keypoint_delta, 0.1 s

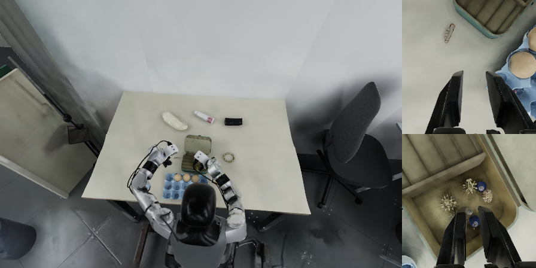R 25 1089 533, -35 81 46, 60 -18 78, 14. L -158 1025 512, 29 94 18, 52 0 -85, 26. Camera 1119, 1 83 56, 100 -1 0

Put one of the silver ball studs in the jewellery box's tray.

R500500500489504486510498513 L500500500498500504502500496
